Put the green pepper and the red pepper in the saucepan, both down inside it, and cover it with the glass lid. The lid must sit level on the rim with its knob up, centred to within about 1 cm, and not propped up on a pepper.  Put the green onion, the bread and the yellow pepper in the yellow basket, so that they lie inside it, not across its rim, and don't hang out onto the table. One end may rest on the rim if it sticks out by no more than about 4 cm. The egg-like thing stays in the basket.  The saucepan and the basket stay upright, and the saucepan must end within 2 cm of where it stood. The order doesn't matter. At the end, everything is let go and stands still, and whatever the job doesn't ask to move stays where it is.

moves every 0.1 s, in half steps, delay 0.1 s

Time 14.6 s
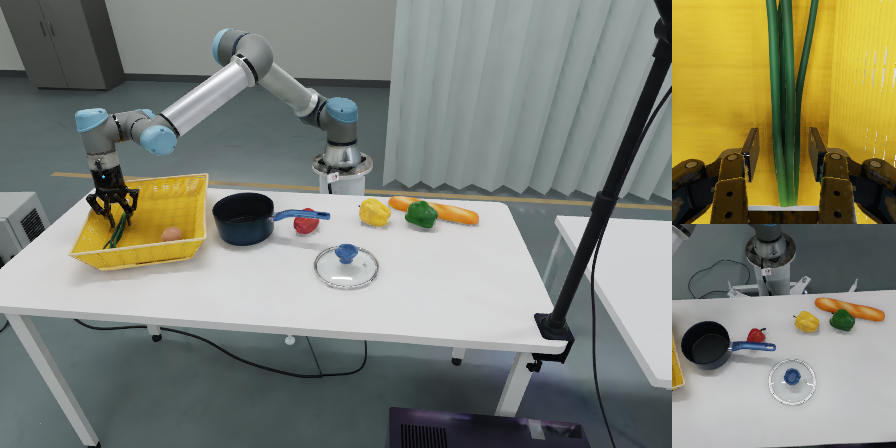C534 R342670505504599486597500523042

R592348504501490503500
R642378511501484503505
R683412517503480503505
R713446521502478505507
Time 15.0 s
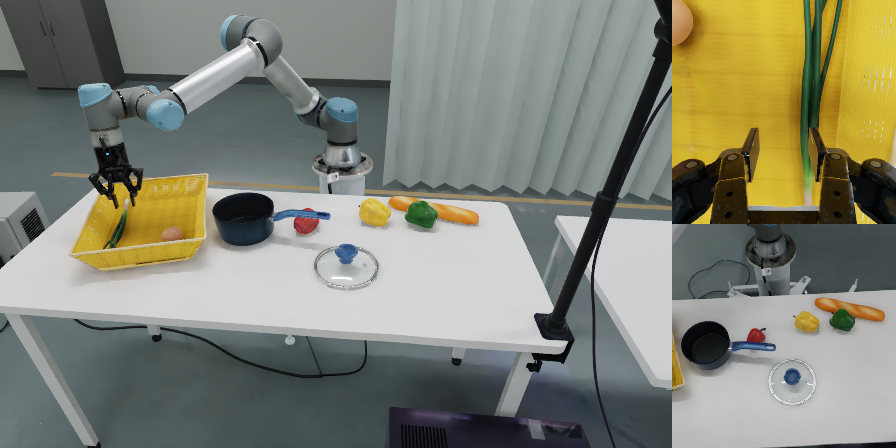C534 R354653506504599487596500527042

R729472524502476505507
R739488526502474505508
R743496527502474505505
R744500527502474505507
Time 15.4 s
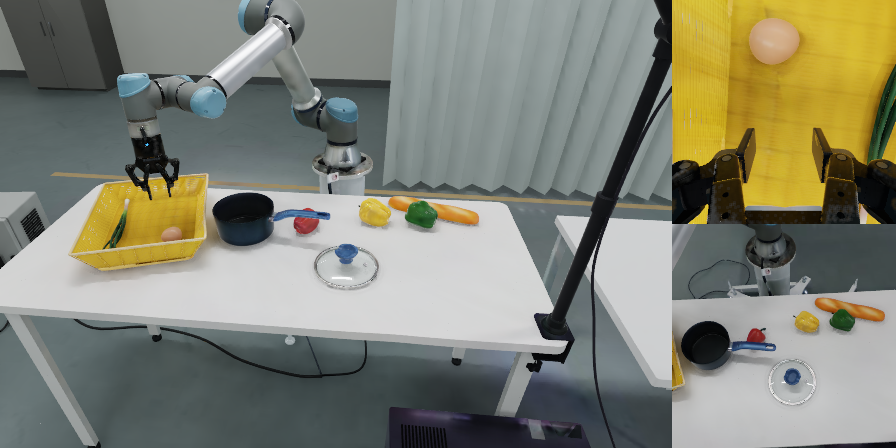C534 R382650508503599488593501537048

R744502527502474505506
R744504527502474505507
R743504527502474507505
R743506527500474506507
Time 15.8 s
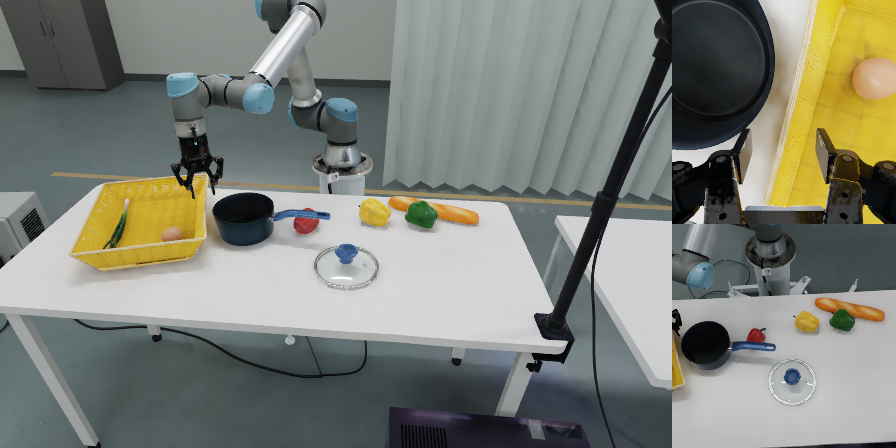C534 R412651511503599490588502547054

R743506527500474506505
R743506527500474506506
R743506527501474504505
R743506527501474504507
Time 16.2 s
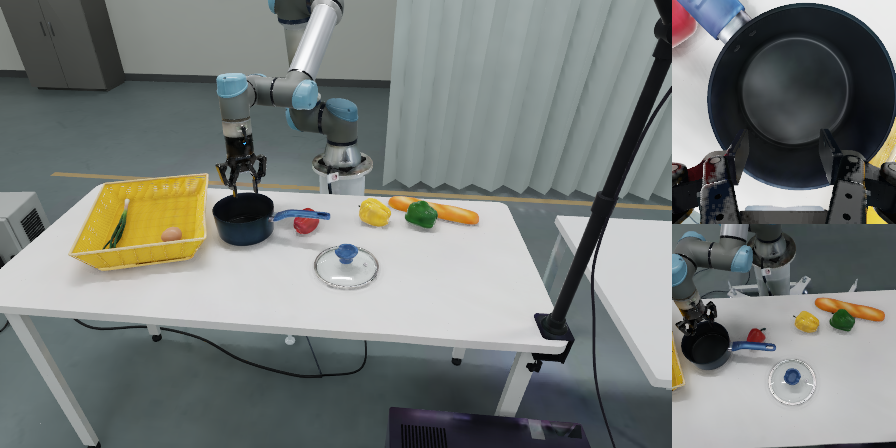C534 R441652514502600491583504556060

R743506527501472504505
R743506527500472506507
R743506527500472506505
R743506527500474506506
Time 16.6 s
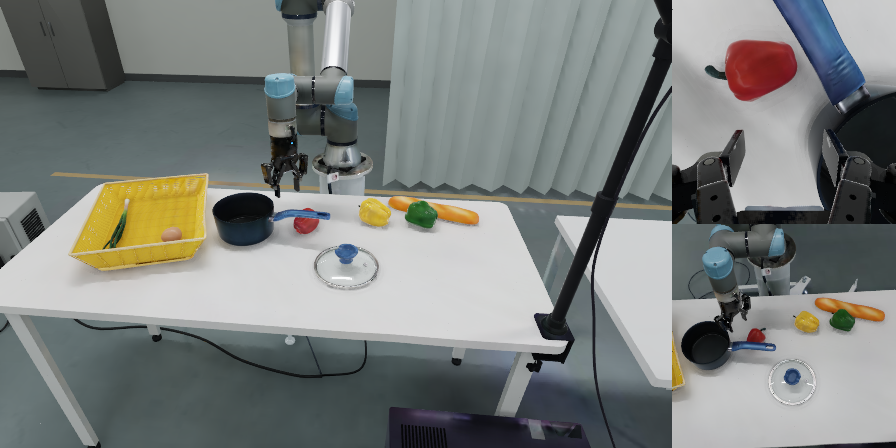C534 R470653516501600491575505565065

R743504527500474506505
R743504527500474506507
R743506527500474506505
R743506527501474504507
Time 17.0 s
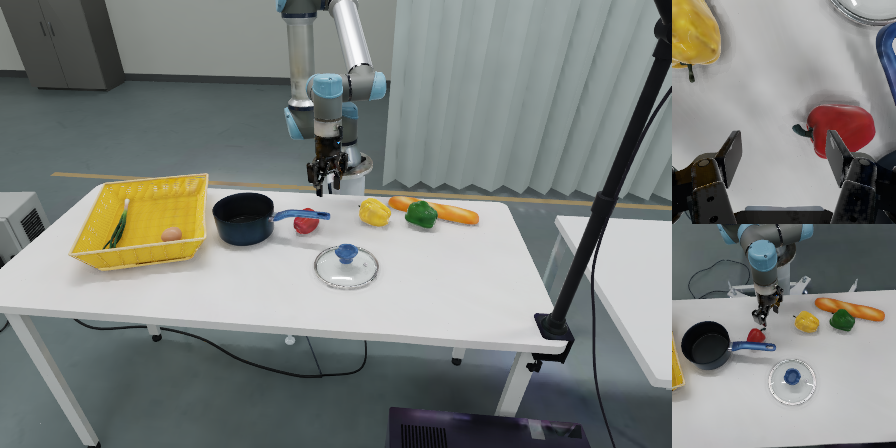C534 R500654519499600492568507573069

R744506527501474504506
R744506527501474504507
R744506527500474506505
R745506526498472506507
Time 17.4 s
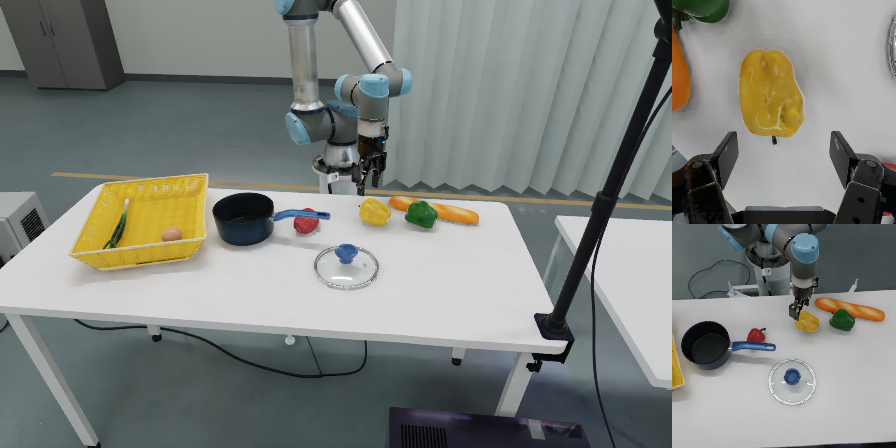C534 R529655522498600492559508580075

R745506526498472506505
R743506525498472506506
R741506526498474506505
R714520523499478504506
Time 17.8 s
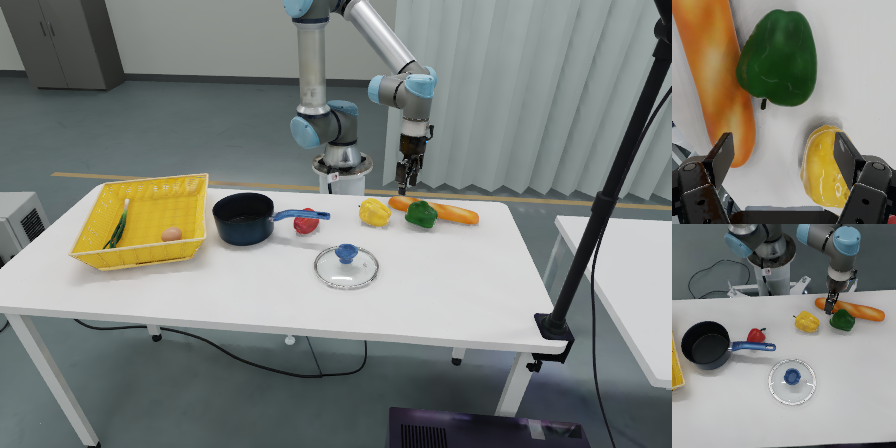C534 R558656525497600491549509587080

R690536521499480504500
R639552514499486502500
R596562510499490502500
R557556505499494502500
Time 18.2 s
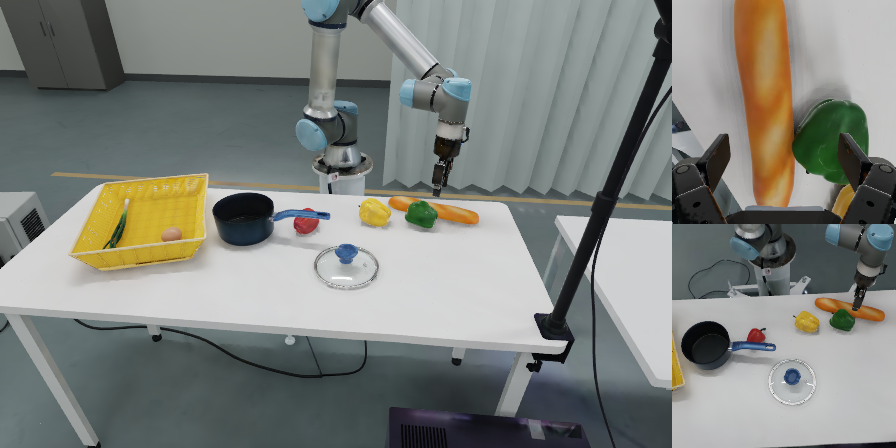C534 R579661527496599491542510590084

R533546503
R519530500
R509518499
R504510499
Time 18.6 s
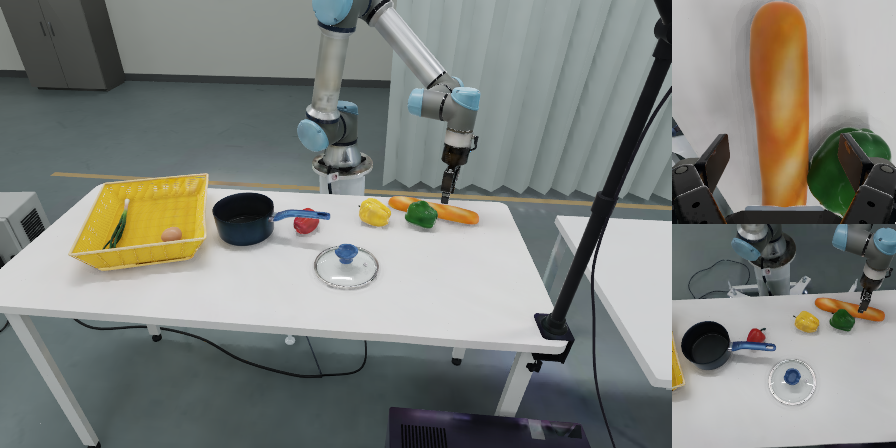C534 R583666528495599491541510591084

R503506499
R500502500
hold
hold
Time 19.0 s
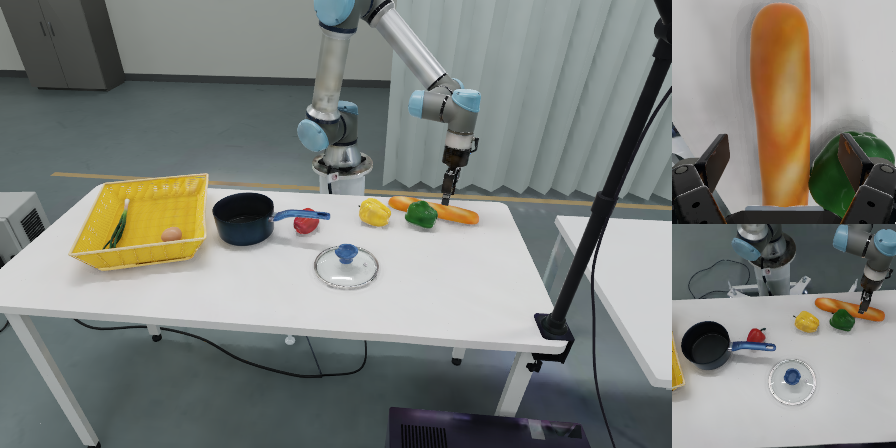C534 R583667528495599491541511591084

hold
R501510498
R499520497
R499538496
R498554495
R498558495
R496558494
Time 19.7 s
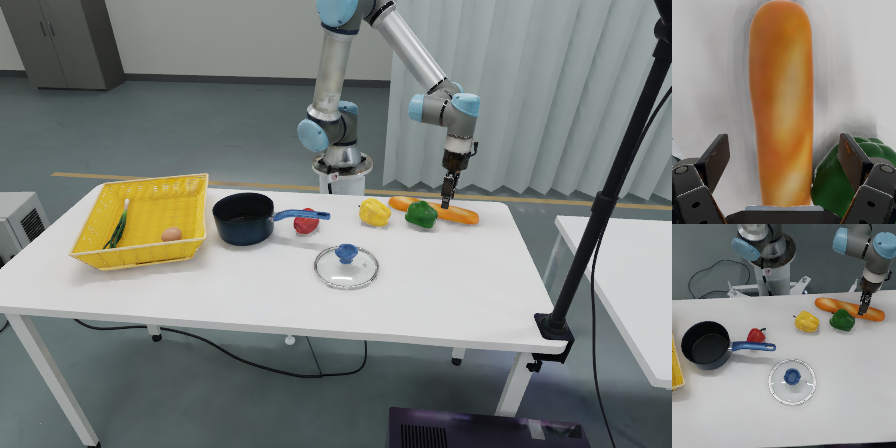C534 R583671527495599490541511591084

R496546494
R496536494
R497524497500500500460
R497514497500500500460
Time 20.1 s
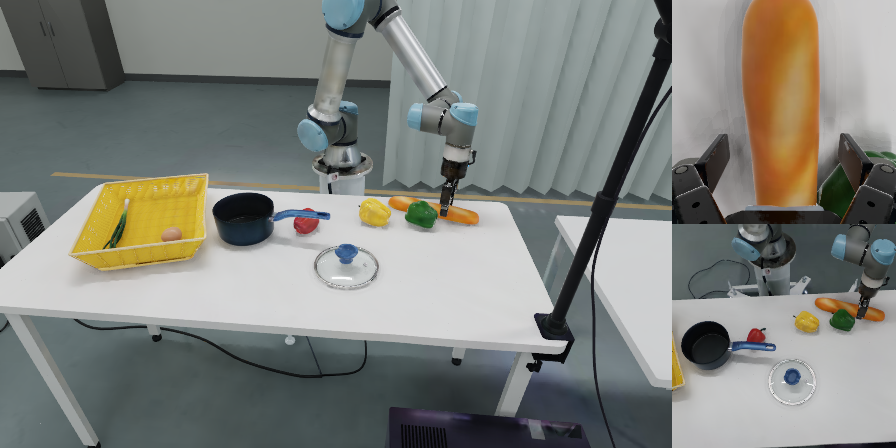C534 R583677527495599490541511591084

R498506499500500500460
hold
R498500499500500500460
R498498499500500500460
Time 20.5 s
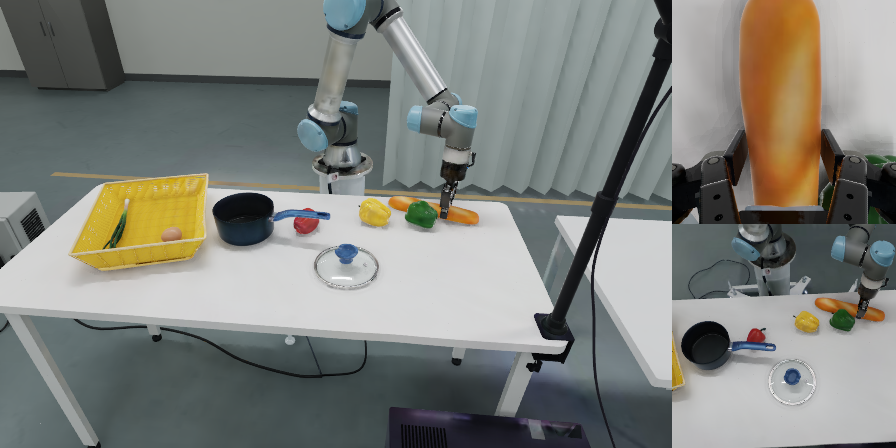C534 R583677527495599490541511591052

R497492503500500500460
R495484507500500500460
R488478521500500500460
R484472533
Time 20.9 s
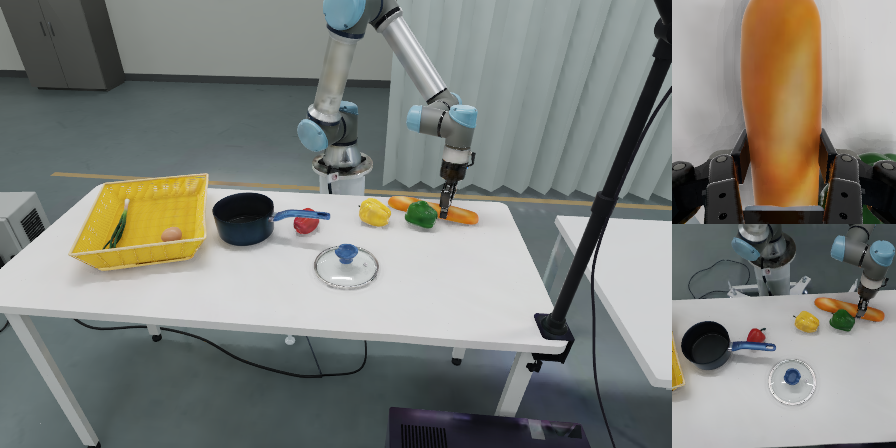C534 R582677527495599490541511591052

R487448531
R491426525
R495418515
R497418508
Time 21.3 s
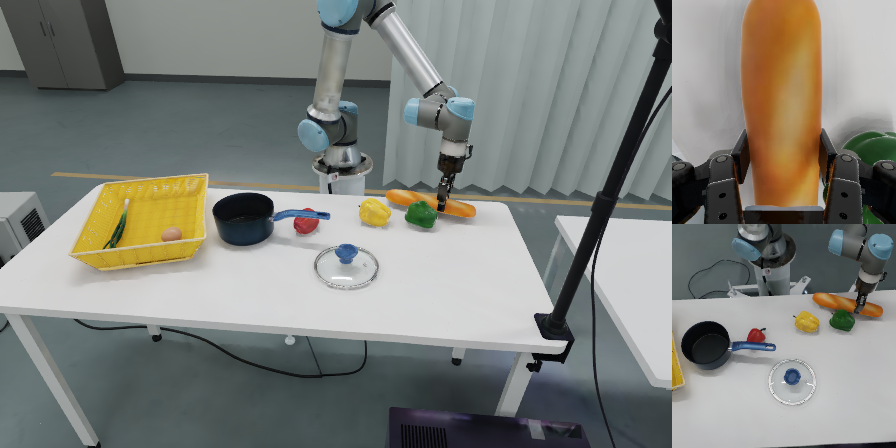C534 R580671531495599491541511591052

R501430503
R502446501
R504462501
R504476499
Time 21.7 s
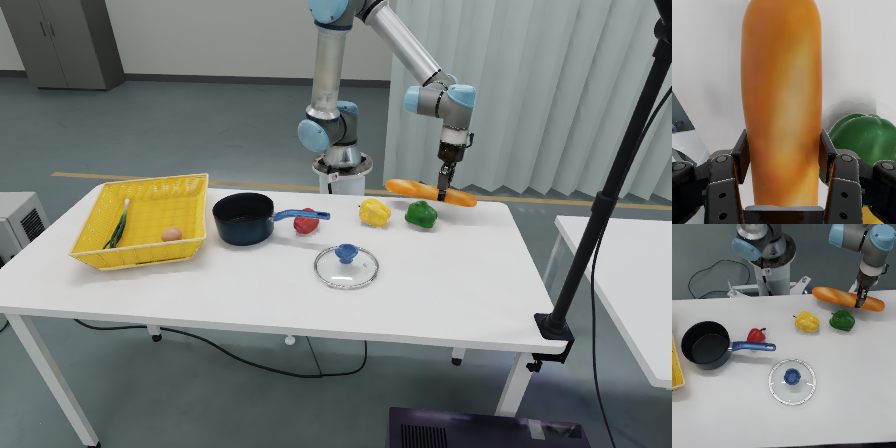C534 R580663531495599491541511591052

R504484499
R504490499
R504492499
R504494499
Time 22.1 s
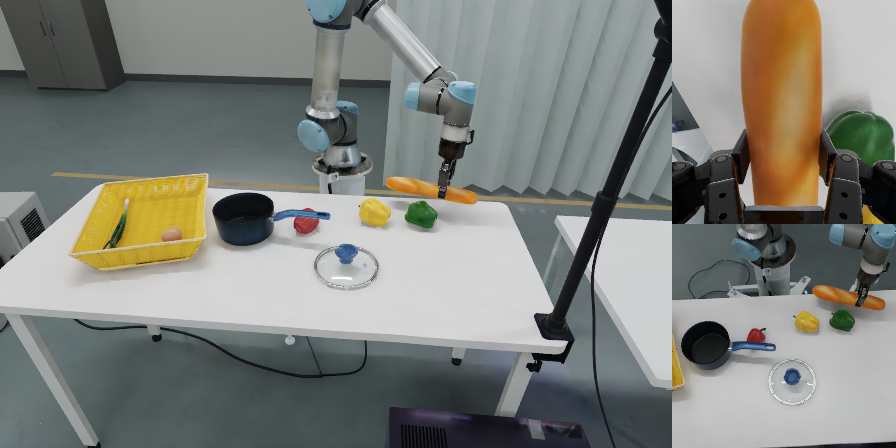C534 R580662531495599491541511591052

R503496499
hold
hold
hold
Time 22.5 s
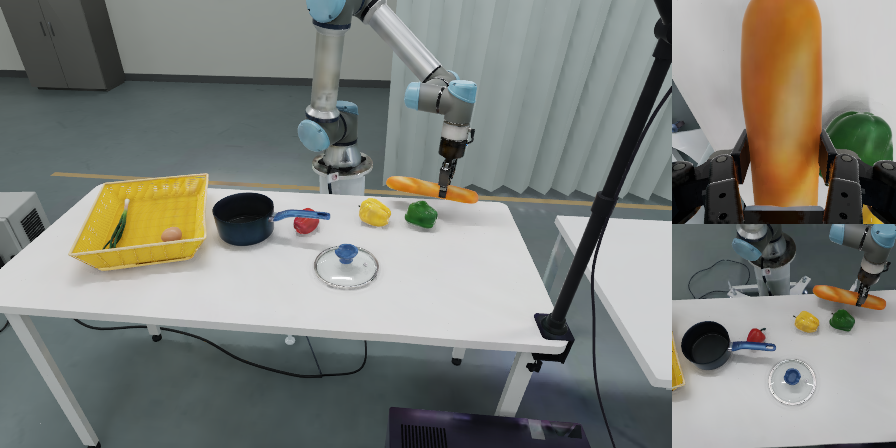C534 R580661531495599490541511591052

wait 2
R500484500
R497470501
R478436497500502500490
R460408494500504500490
R409410488500510500490
R365420481500516500490
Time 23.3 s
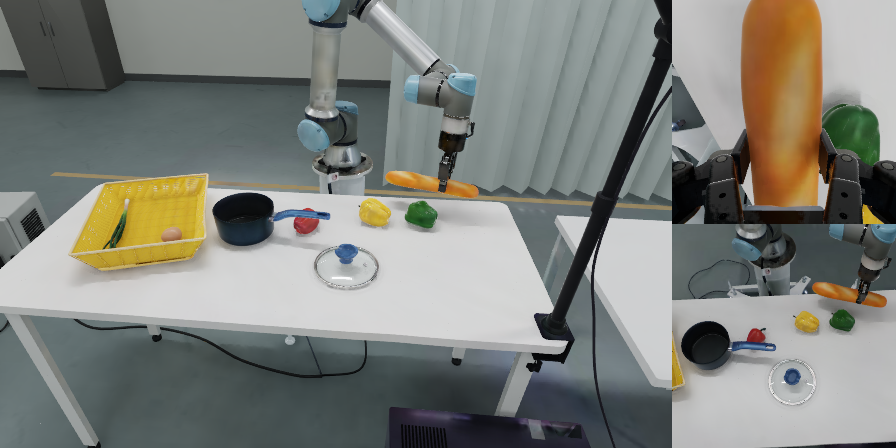C534 R578653531495599490542511590052

R323446475500522500490
R290468472500526500490
R271486470502528501490
R261496470502528501490
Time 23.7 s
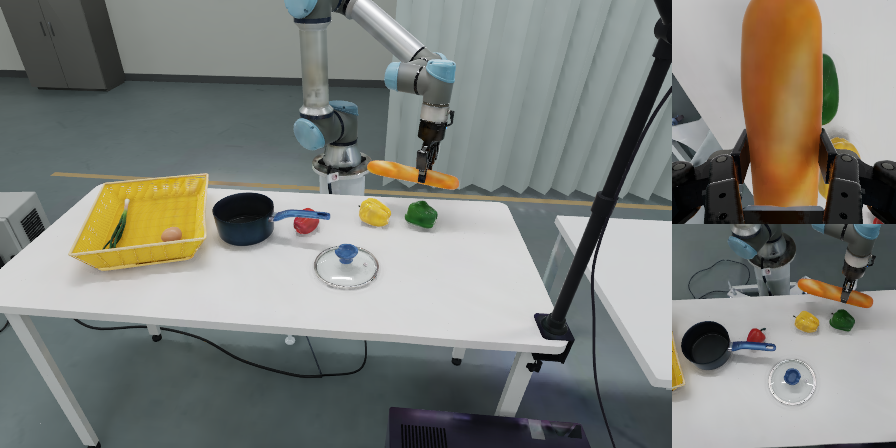C534 R556647527495599490550511586052

R256500471502528501490
R254504472502530501490
R254504472500530500490
R254504472500530500490
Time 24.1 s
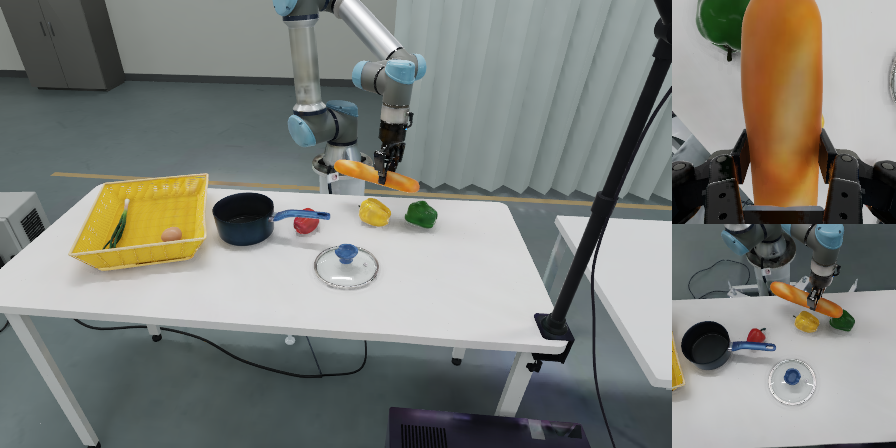C534 R527646523494599491560511579052

R254504472500530500490
R254504472500530500490
R254504470502530501490
R255504468503530499490
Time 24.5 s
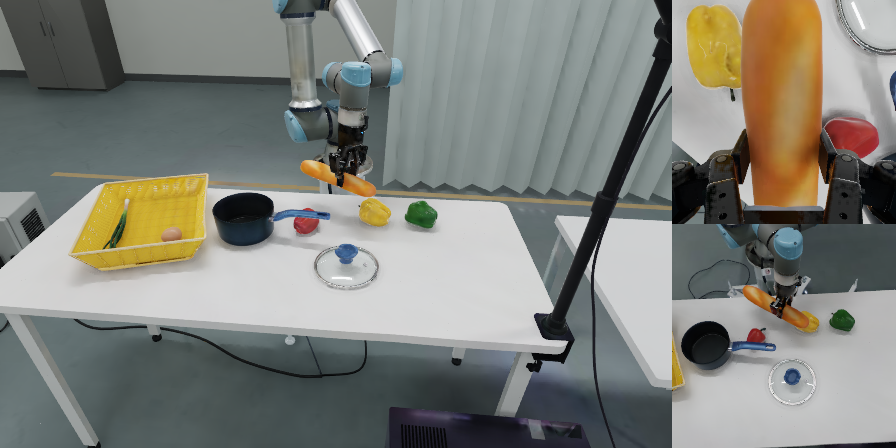C534 R498646519492599492569511571052

R255504468503528499490
R255504468501528498490
R252504469500528500490
R252504469500530500490
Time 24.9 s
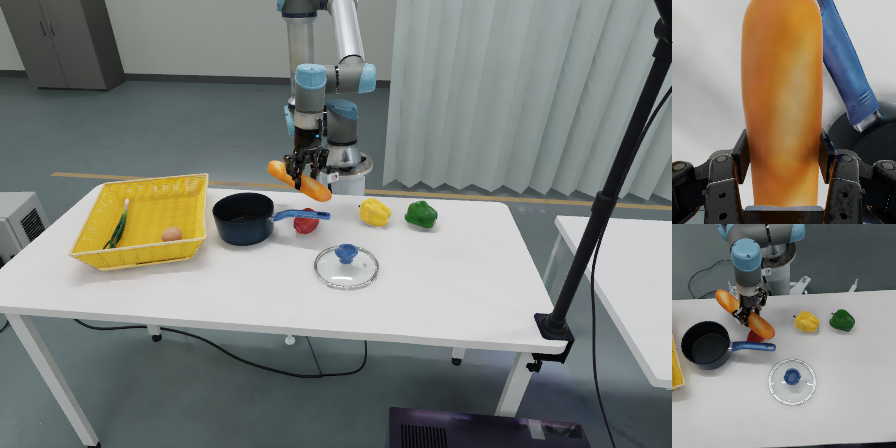C534 R469647514492599493577511563052

R252506469500530500490
R252506469500530500490
R252506469500530500490
R252506469500530500490
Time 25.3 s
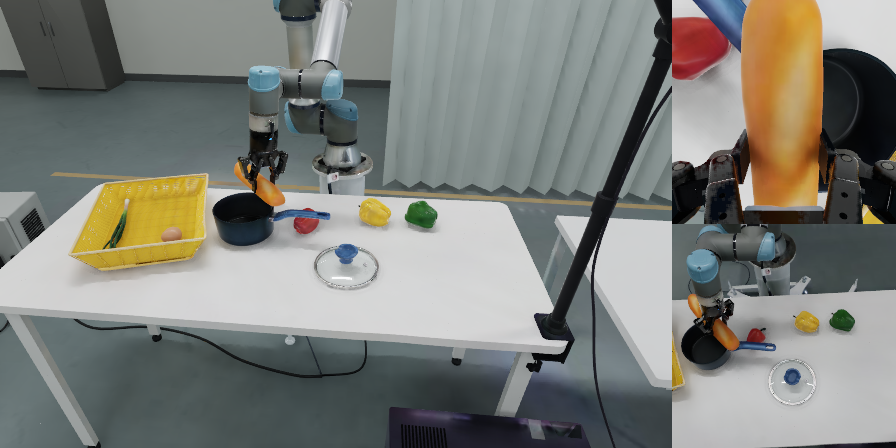C534 R439647510491599494584511553052

R254506470501530498490
R254506470501530498490
R254508470501528498490
R254508470503528499490
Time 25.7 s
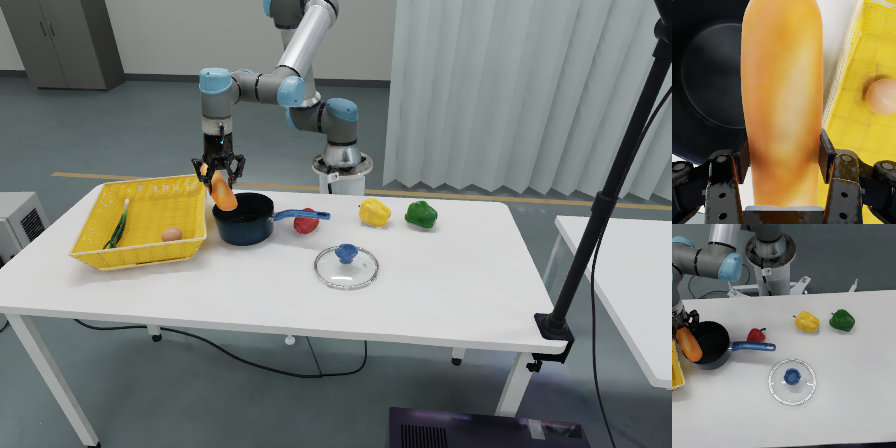C534 R410647506490599495590511542052

R254512470503528499490
R254518470503530499490
R274548475500528500490
R294578477500526500490
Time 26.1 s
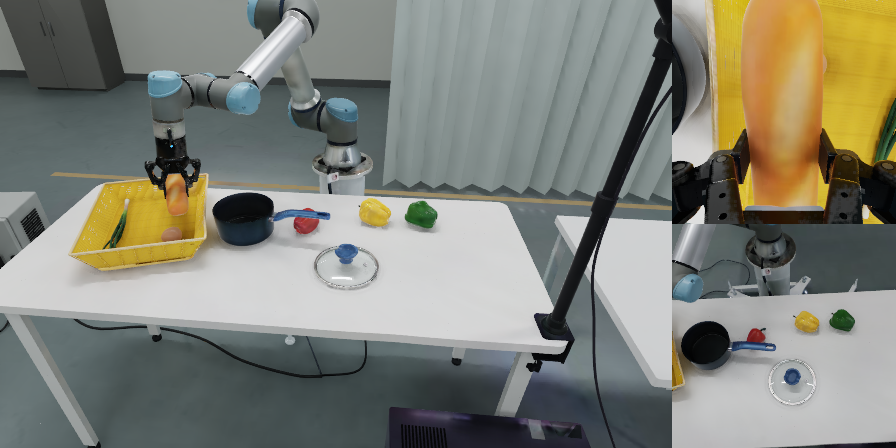C534 R381647501490599497595511531052

R340612485500520500490
R383638489500514500490
R426634493501508498490
R456622498
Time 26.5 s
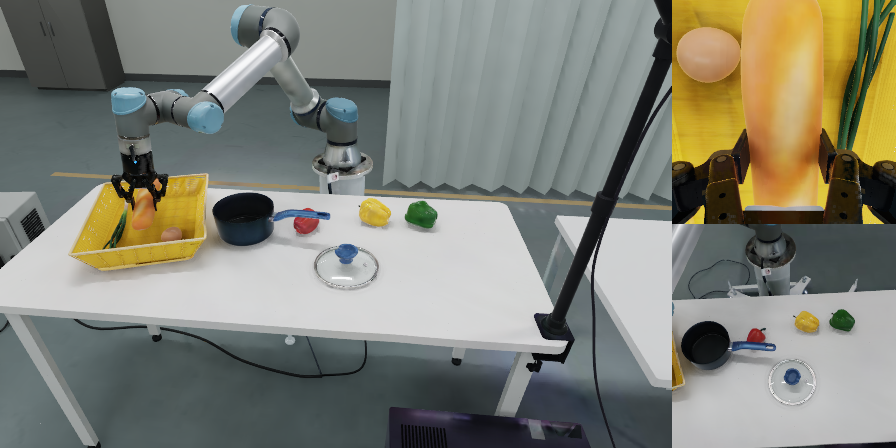C534 R363660499489599497597511523052

R477594500
R489570502
R495546502500500500514
R499530504500500500514
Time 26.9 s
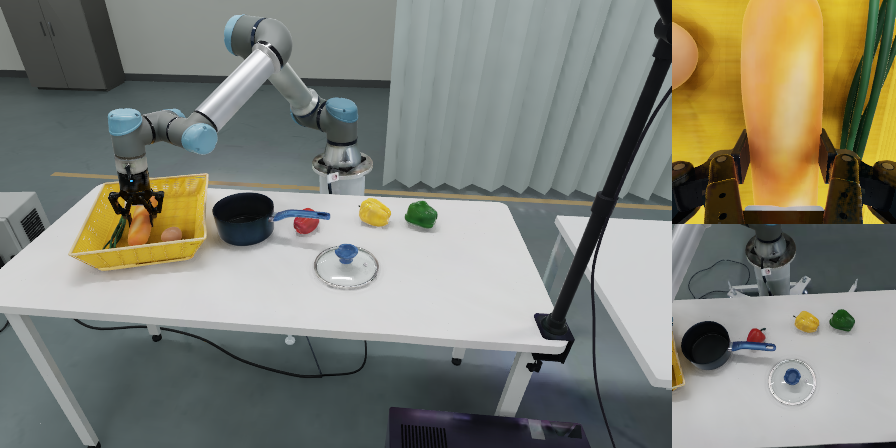C534 R360670499490599497597511523052

R501520504502500501514
R501514504503500499514
R501510504503500499514
R501508503
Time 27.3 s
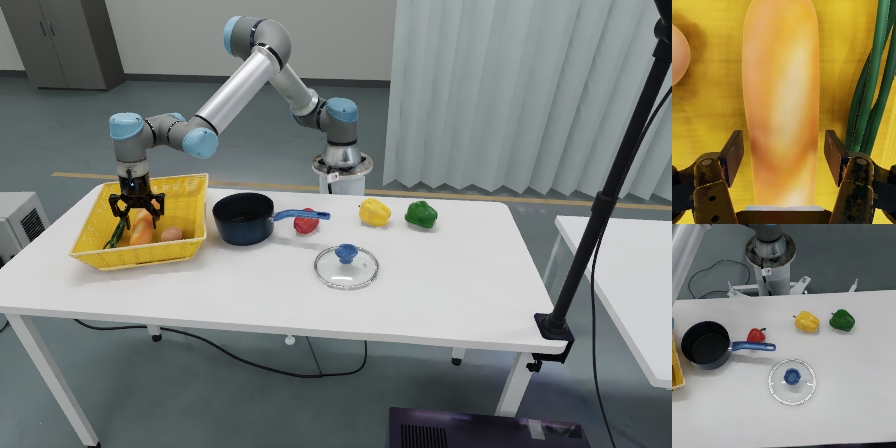C534 R360672499489599497597511523066

R501506503
hold
hold
hold
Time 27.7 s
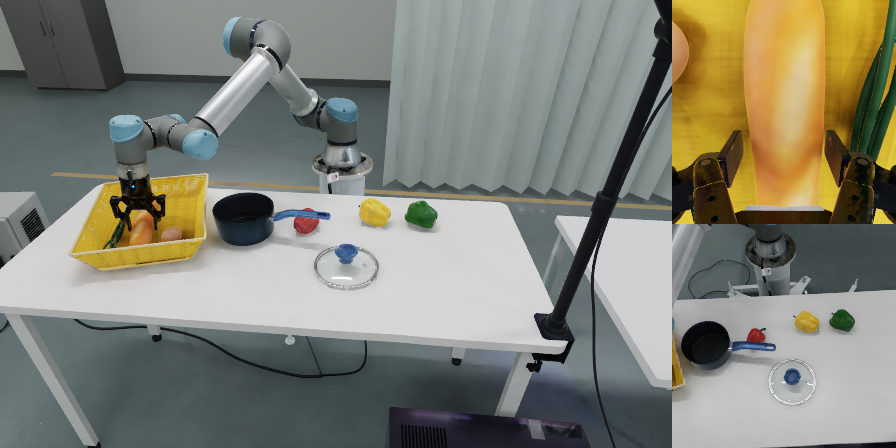C534 R360673499490599498597510523066

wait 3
R500482500
R503466499
R519426500
R534386501498496499500
R578376506498490499500
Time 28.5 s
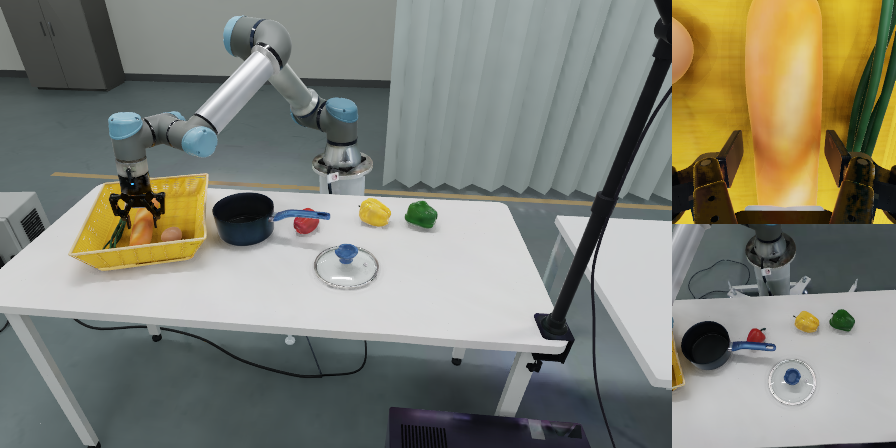C534 R360668500490600498597510523066

R620376508498484499500
R668406516501478498500
R703436519501474498500
R726462521501470496505
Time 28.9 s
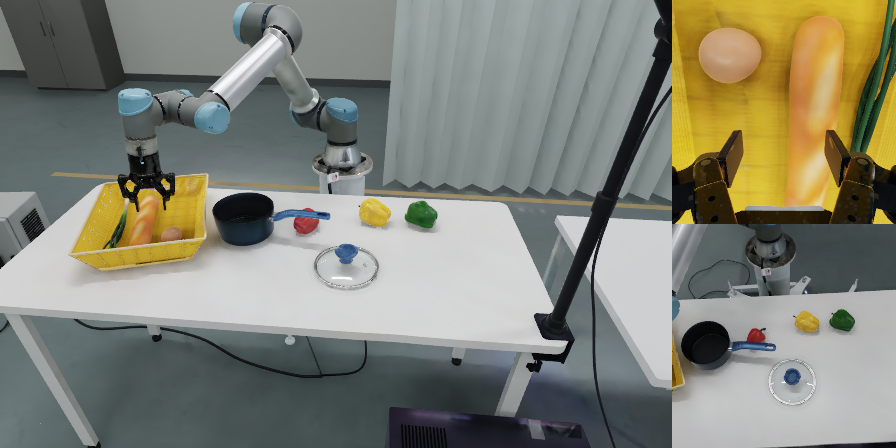C534 R375655501491600497595510529066

R738478523501470496505
R743488525501468496506
R745492526501468496506
R747494526501468496506
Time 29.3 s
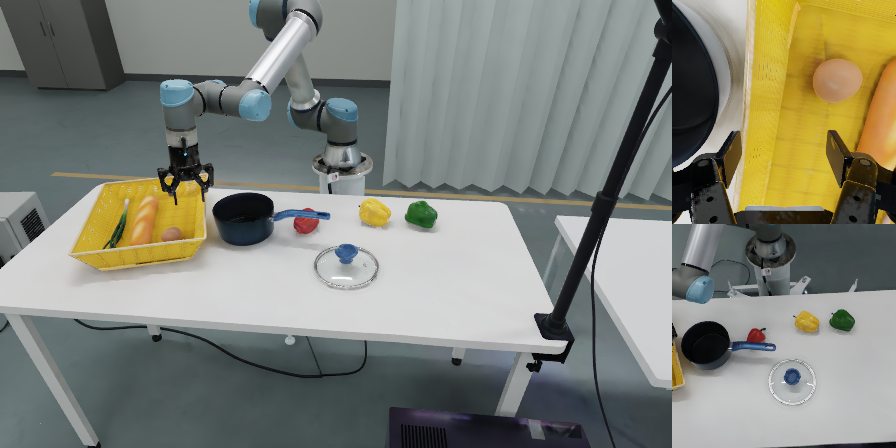C534 R404652503493600497591508541071

R747496526501468496500
R747496526501468498500
R747496526501468498500
R746496528501468498500
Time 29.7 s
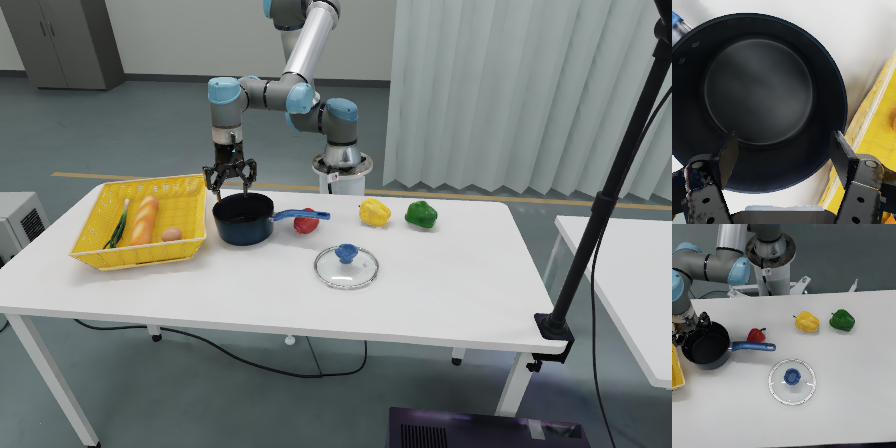C534 R433651505494600497585506553074

R746496528501468496500
R746496528503468497505
R746496528503466497505
R746496528503466497506
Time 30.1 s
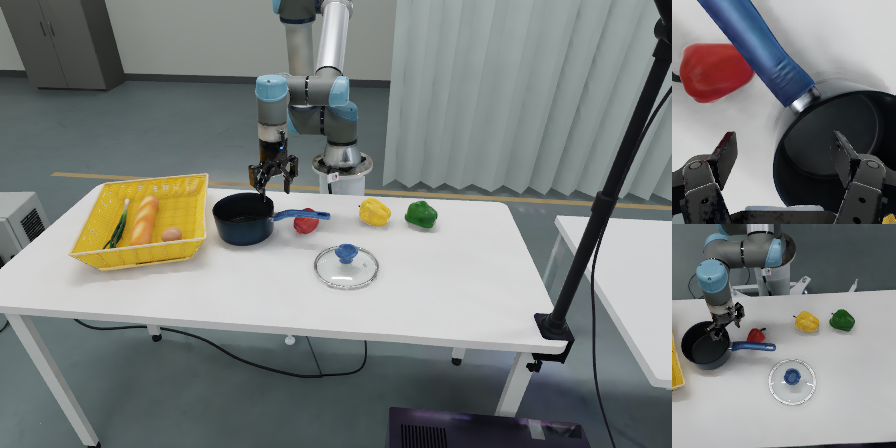C534 R463651508496600497577505564074

R746498528503466497506
R746498530503468497506
R746498530503468497500
R748496531503468499500
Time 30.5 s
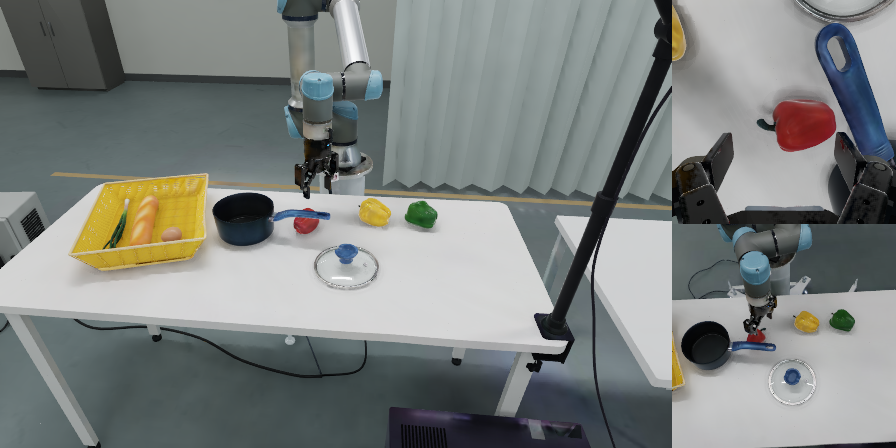C534 R492650511498600498567503574080

R748496531503468499500
R748496531503468499500
R746496530503468499500
R744496529503468497505
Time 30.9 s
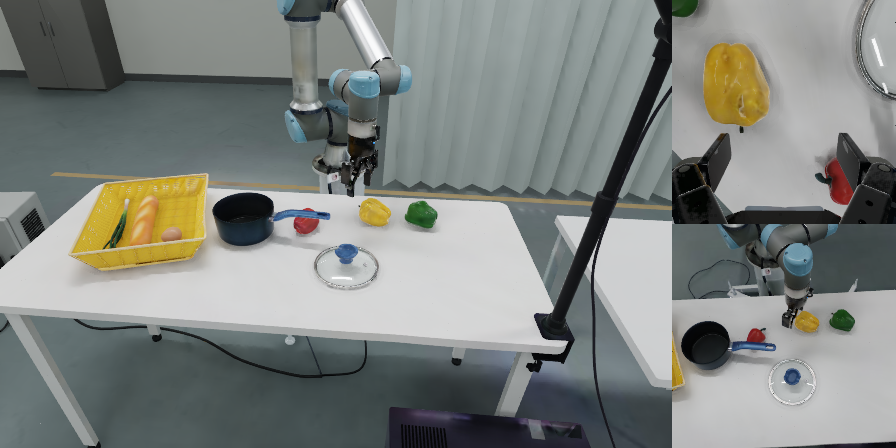C534 R522650514499600498557502582082

R740496528503468497505
R713514525503472497506
R689530523503476499506
R638548518503482499500
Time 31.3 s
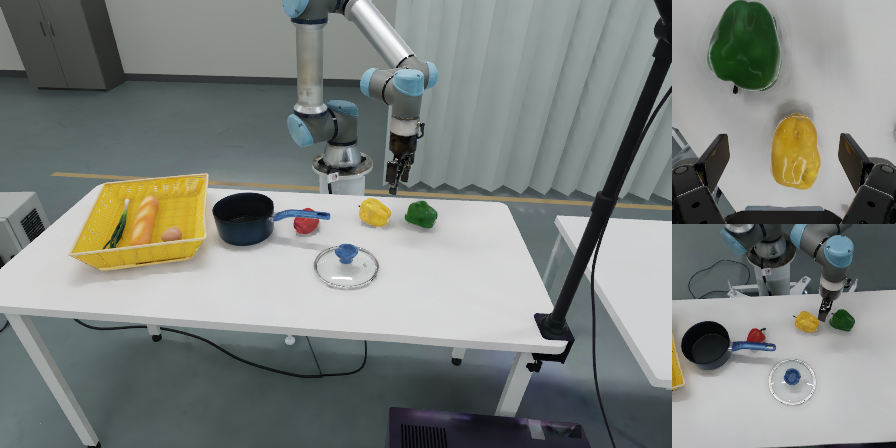C534 R549650517500600500546500589087

R597560513500488500500
R559556508500492500500
R534548505
R517536506
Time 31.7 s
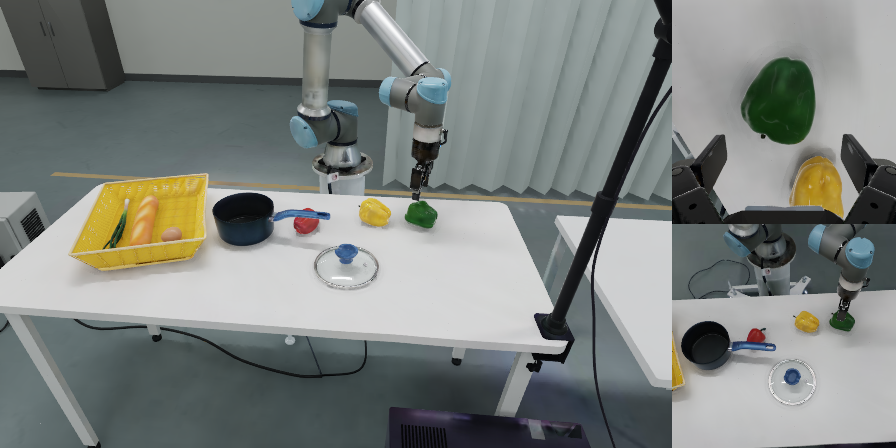C534 R560657518500600500542500591087

R508522503
R503514503
R501508503
R501504503
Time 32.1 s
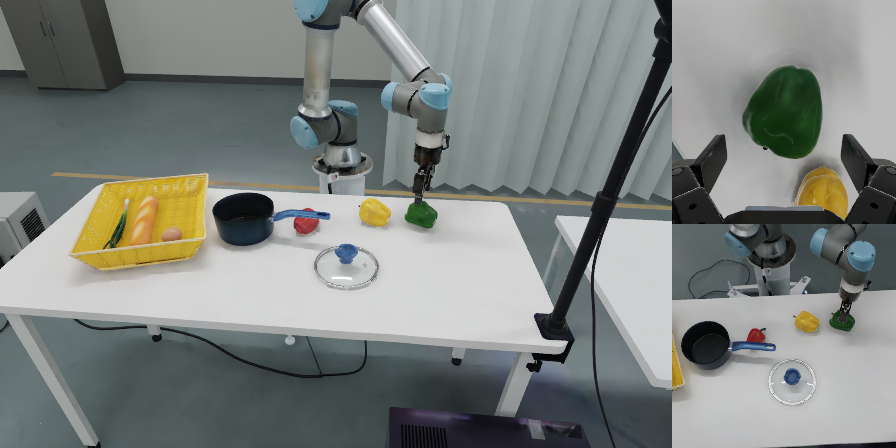C534 R561659518500600500541500591087

R501504503
hold
hold
hold
hold
